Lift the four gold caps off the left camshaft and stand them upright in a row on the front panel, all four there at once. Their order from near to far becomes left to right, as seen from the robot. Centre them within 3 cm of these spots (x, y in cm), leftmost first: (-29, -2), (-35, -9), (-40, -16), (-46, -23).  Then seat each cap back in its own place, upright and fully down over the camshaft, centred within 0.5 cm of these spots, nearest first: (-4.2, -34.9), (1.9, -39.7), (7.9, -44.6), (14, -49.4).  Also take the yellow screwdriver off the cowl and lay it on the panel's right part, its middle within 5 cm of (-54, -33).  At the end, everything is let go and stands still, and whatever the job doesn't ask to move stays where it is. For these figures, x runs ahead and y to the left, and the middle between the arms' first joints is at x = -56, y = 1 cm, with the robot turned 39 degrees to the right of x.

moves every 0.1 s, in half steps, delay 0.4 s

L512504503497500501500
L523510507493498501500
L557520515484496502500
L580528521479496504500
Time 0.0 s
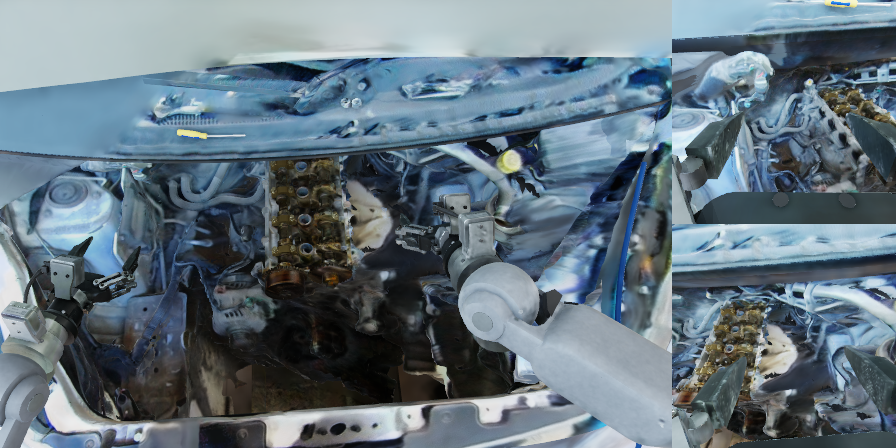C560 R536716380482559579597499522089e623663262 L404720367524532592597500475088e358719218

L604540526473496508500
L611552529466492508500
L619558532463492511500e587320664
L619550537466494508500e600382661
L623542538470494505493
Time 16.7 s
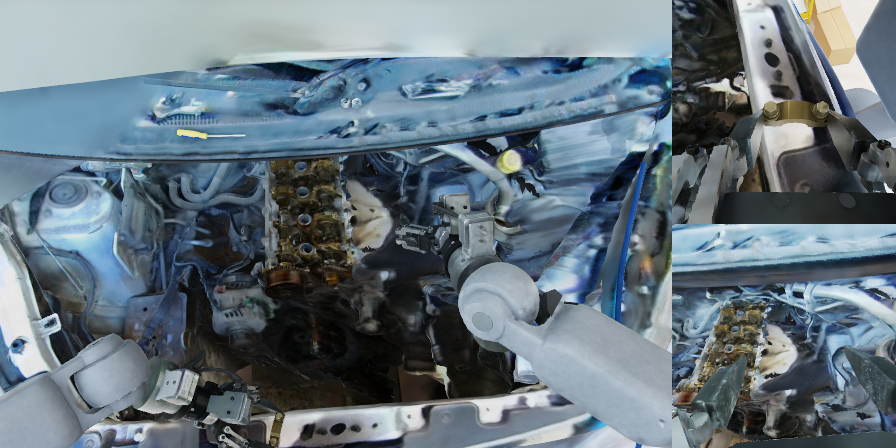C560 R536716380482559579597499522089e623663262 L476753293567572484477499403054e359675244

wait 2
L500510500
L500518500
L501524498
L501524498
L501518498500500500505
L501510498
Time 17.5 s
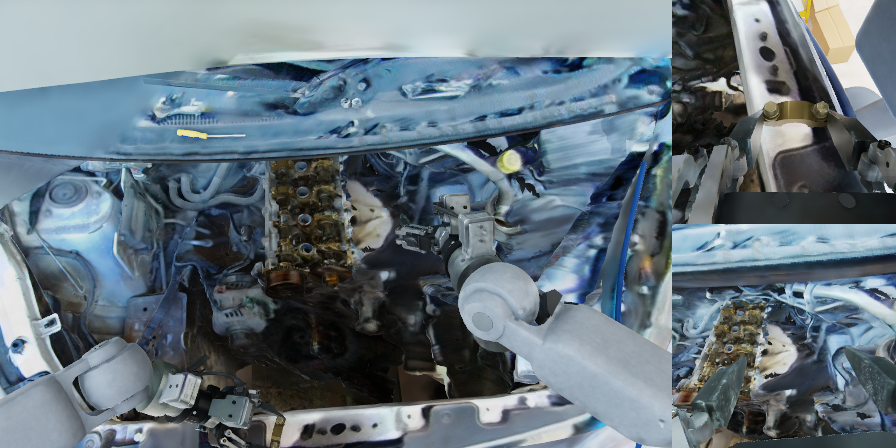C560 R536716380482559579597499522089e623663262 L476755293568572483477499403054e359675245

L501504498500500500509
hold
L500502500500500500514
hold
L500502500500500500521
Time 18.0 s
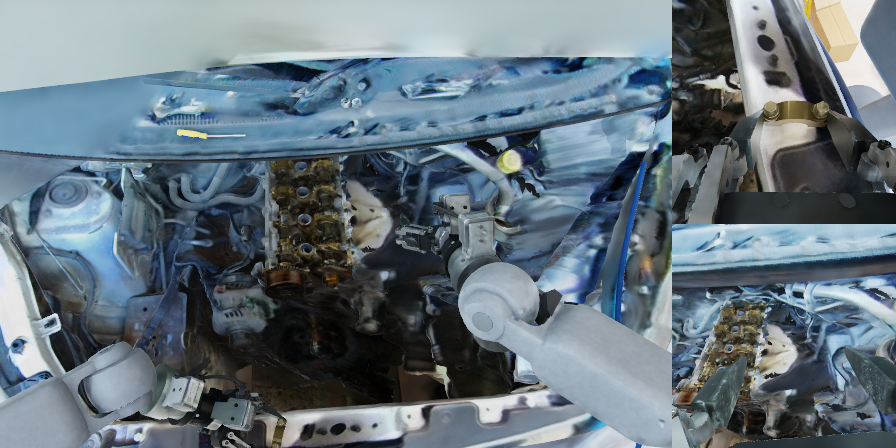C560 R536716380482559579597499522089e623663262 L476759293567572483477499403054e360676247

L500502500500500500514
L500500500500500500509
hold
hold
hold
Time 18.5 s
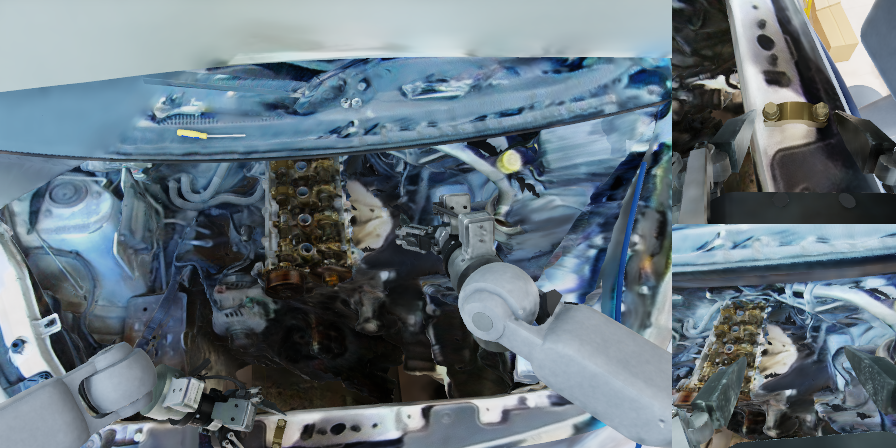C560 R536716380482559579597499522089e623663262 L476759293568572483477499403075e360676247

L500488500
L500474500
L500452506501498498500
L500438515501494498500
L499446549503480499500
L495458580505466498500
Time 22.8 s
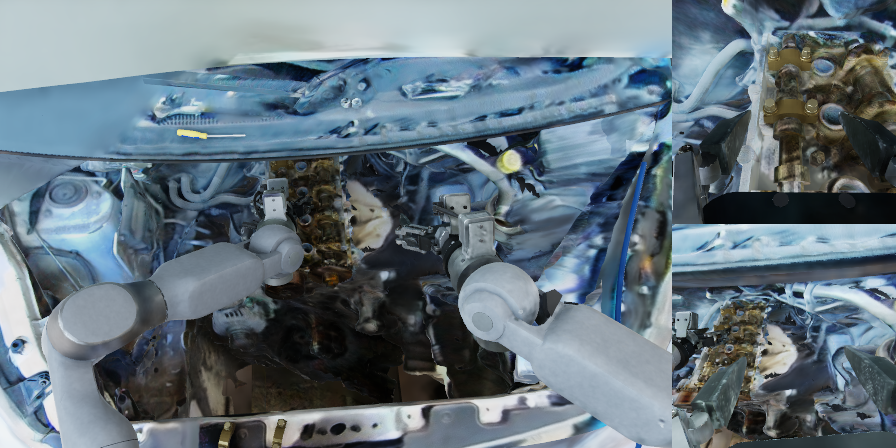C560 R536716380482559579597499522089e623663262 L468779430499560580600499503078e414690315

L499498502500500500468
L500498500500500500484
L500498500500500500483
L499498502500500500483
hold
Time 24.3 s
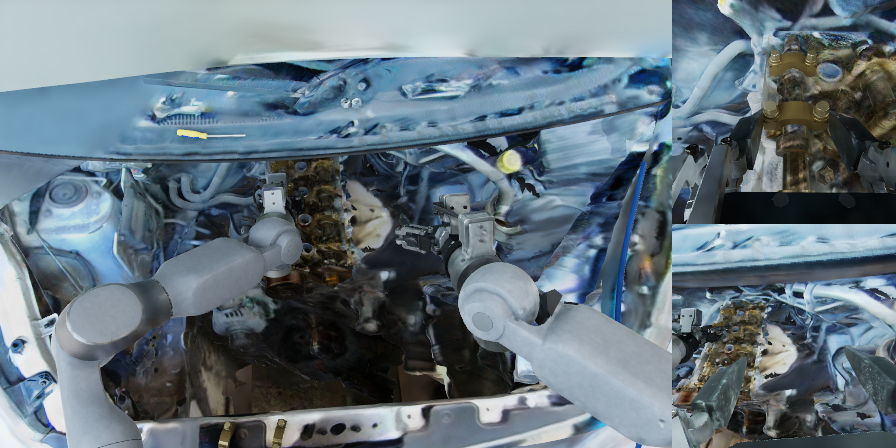C560 R536716380482559579597499522089e623663262 L467777432498560580600500503054e411691314

L532450366498530499490
L527450364500530500490
L527452364500530500490
L527460362498534499490
L527462364499536502490
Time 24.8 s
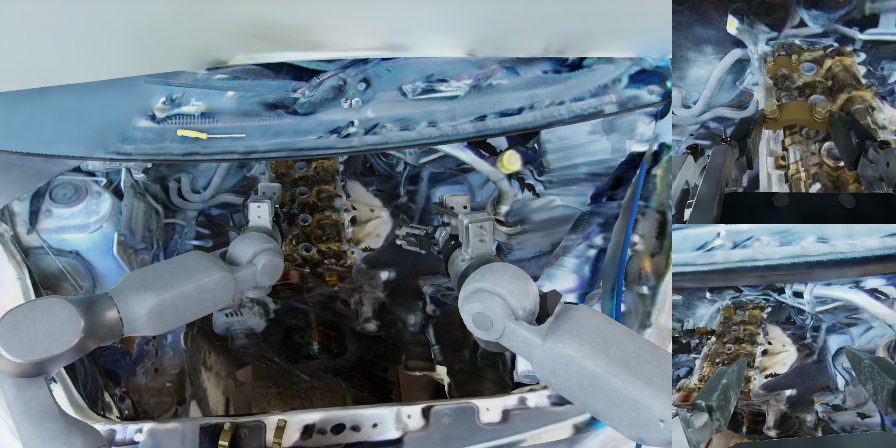C560 R536716380482559579597499522089e623663262 L468762411511560579599499487054e396682304

L528470366499540502490
L531474368500544500490
L528482375498548499490
L531488379498550499490
L528492386500548500490
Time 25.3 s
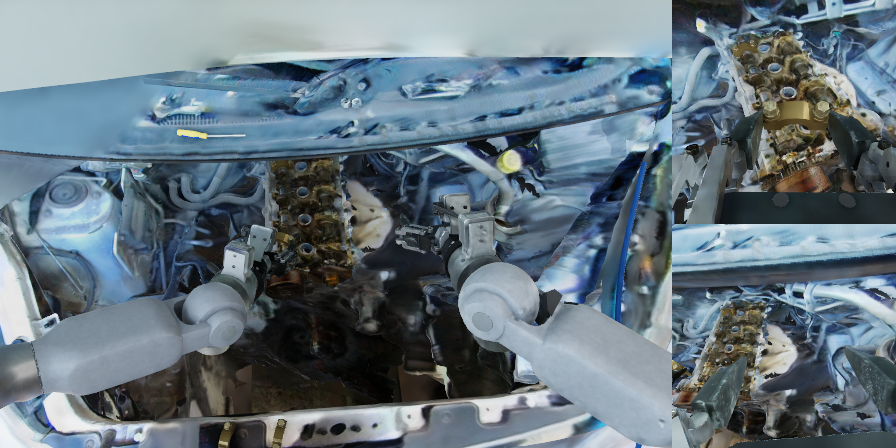C560 R536716380482559579597499522089e623663262 L474751379534560573591500458054e377675284

L530494387500550500490
L529494389500550500490
L528494392500550500490
L529494391500550500490
L528494392500548500490
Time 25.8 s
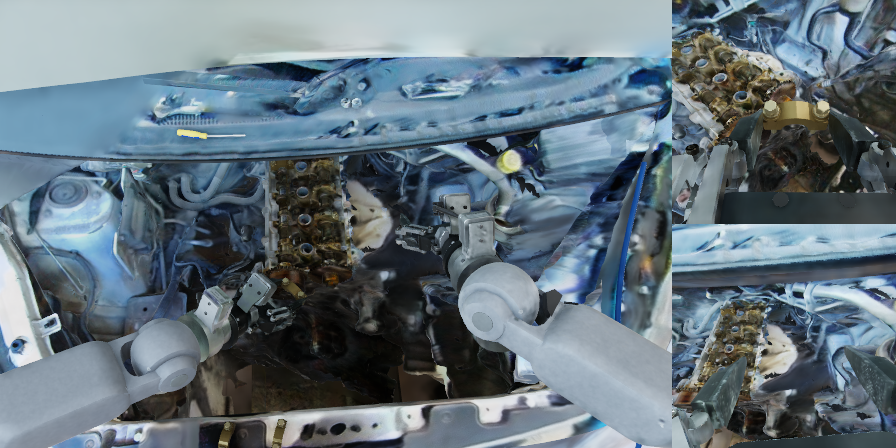C560 R536716380482559579597499522089e623663262 L482748350562560550563499422054e365677265

L530494391498550499490
L530494391498550499490
L529502395500550500490
L531508396502550501490
L526524407499544502490
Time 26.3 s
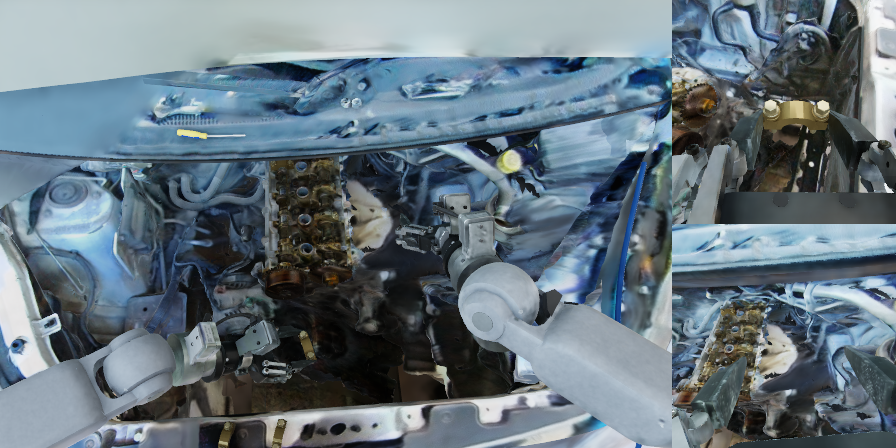C560 R536716380482559579597499522089e623663262 L490746322579560517522499402054e361679256

L524536417499538502490
L513540447498522499490
L507538473498510499490
L503524488e507496514
L500508494
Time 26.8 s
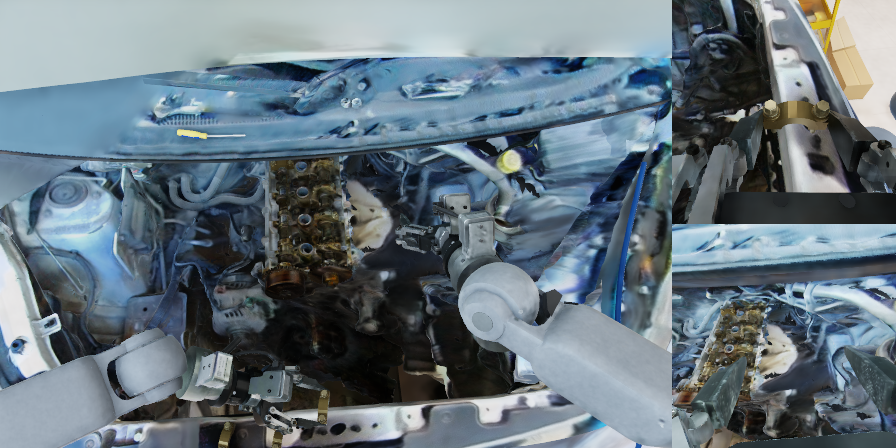C560 R536716380482559579597499522089e623663262 L497749299578560485481501402054e363677261

hold
hold
hold
hold
L501510498
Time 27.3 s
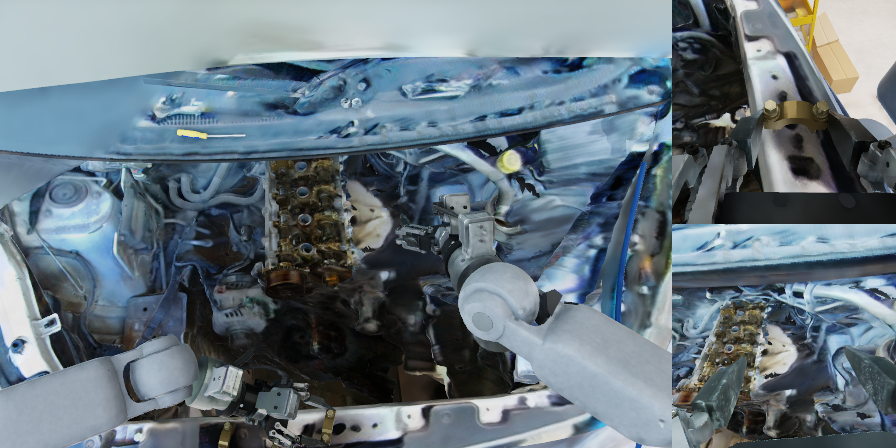C560 R536716380482559579597499522089e623663262 L498754295578560482477500403054e365676265

L501520498
L501526498
L500526500
L500518500499500502504
L500512500
L499506502500500500509
L499506502
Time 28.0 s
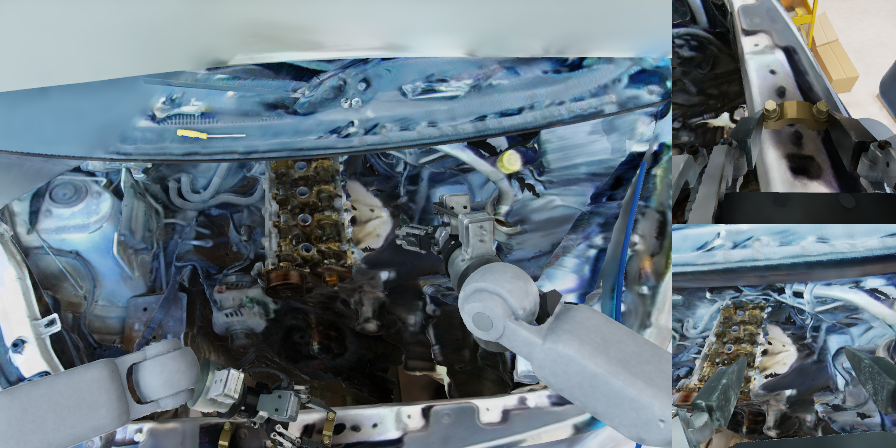C560 R536716380482559579597499522089e623663262 L498757295578560481477500403054e365677267

L499504502500500500514
hold
L499502502500500500521
L499502502500500500514
L500502500500500500509
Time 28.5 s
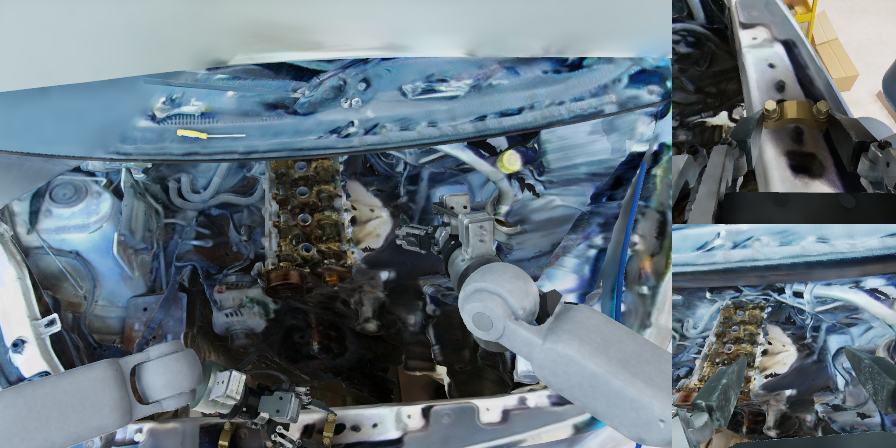C560 R536716380482559579597499522089e623663262 L498759295578560481476500403057e366678268

hold
hold
hold
hold
L500486500
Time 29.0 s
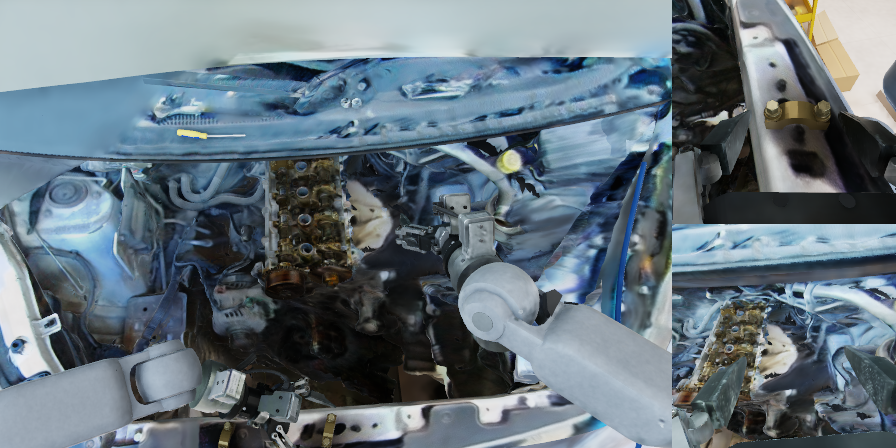C560 R536716380482559579597499522089e623663262 L498759295578560481477500403078e365677267

L500474500
L499450508500496500500
L496436514500494500500
L487444547503480497500
L480458574503464497500
L474478593503454497500
L472490597503454497500
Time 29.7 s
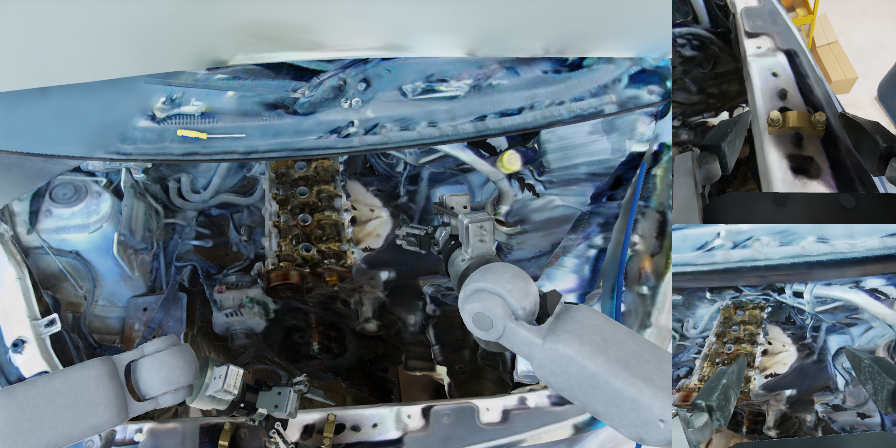C560 R536716380482559579597499522089e623663262 L497751296578560482479498402078e364677264

L469500600502452496500
L469504600502450496500
L470508598502450496500
L473510595500452496500
L473510595500454496500
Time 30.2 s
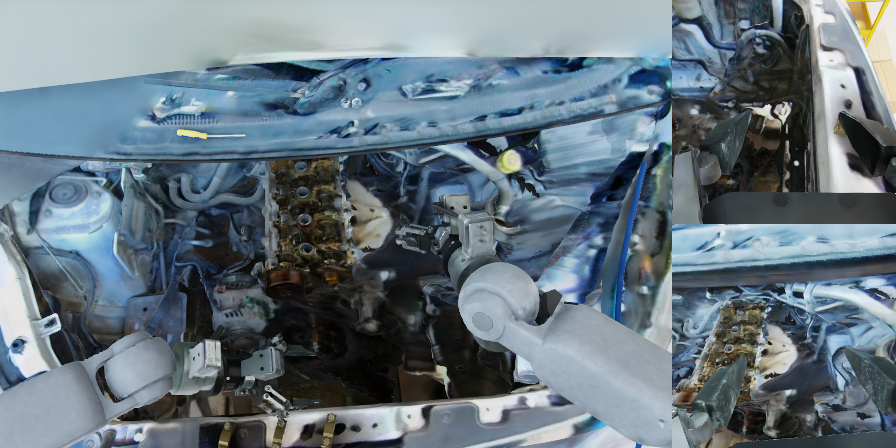C560 R536716380482559579597499522089e623663262 L491746320580558515518502402078e361679256

L472508597502454496500
L470508602502452496500
L473508601502452496500
L474510604501452498500
L474510604501454498500
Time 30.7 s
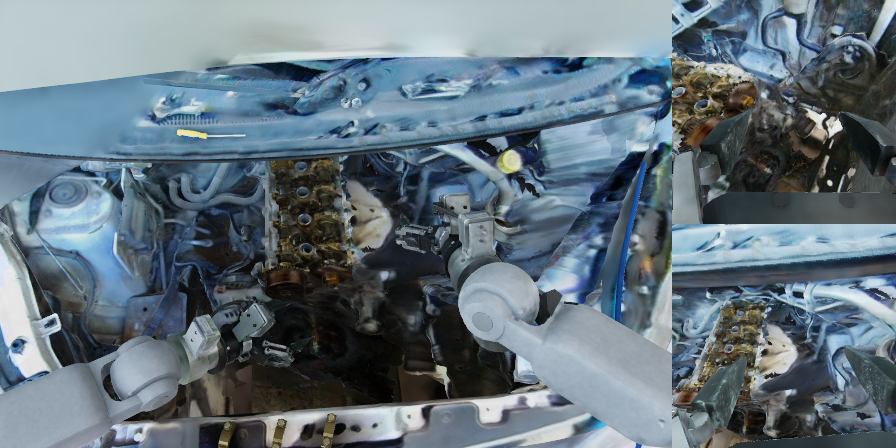C560 R536716380482559579597499522089e623663262 L483748346567554550559501419078e362680261

L475514611503456497500
L477520618503458497500
L479530623501464498500
L479532628500466500500
L477538631500470500500
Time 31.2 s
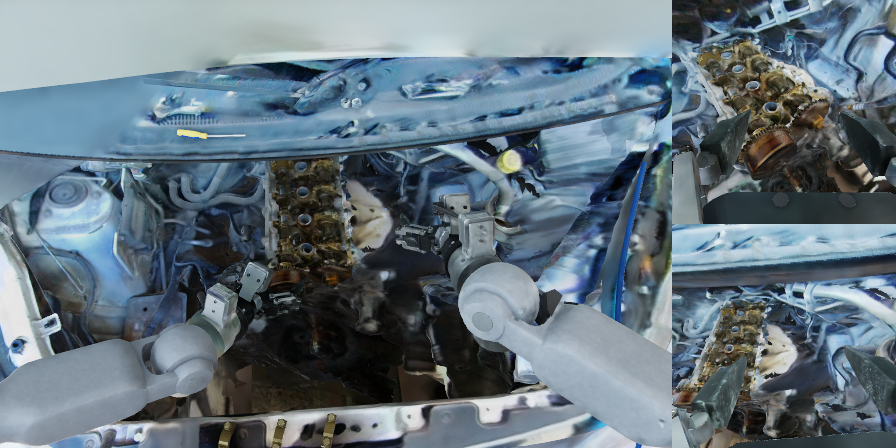C560 R536716380482559579597499522089e623663262 L476750373541552575588500452078e372678279

L482540631501476498500
L477544633500476500500
L477544633500474500500
L479542632502476501500
L477544633502476501500
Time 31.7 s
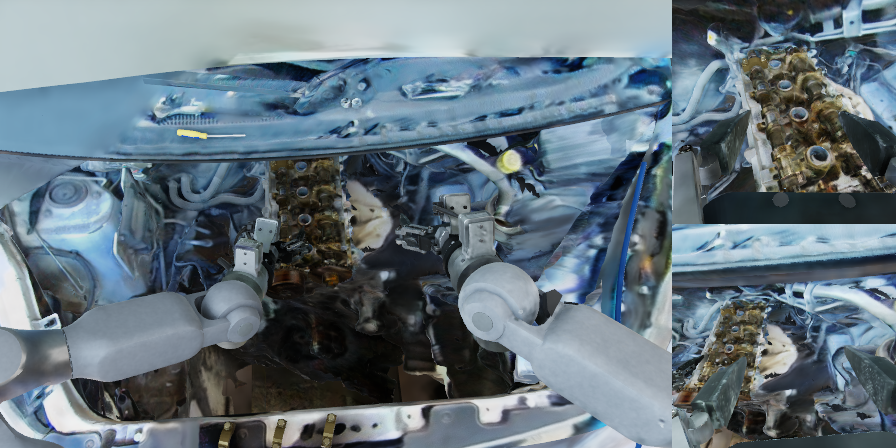C560 R536716380482559579597499522089e623663262 L472759403520552583597500477078e390683299

L476540620500478500500
L477532605501480498500
L479518576501484498500
L484512548500490500500
L490504524
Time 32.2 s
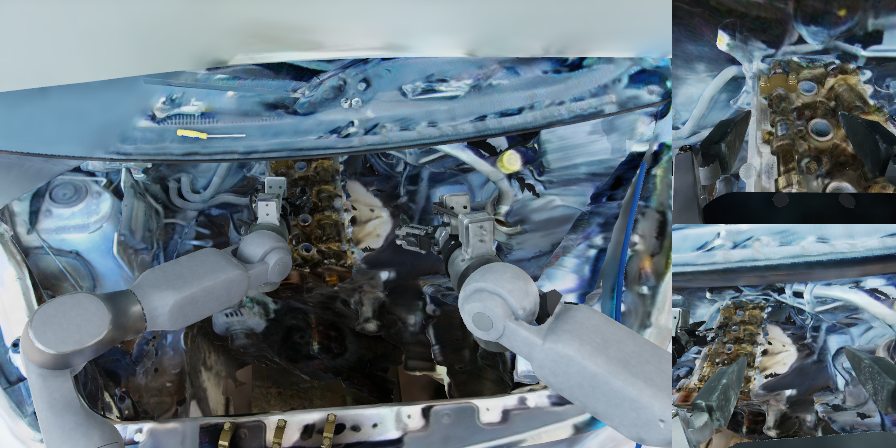C560 R536716380482559579597499522089e623663262 L469771433504552585600500495078e408693313

L494502508e500512500
hold
hold
hold
L496498500
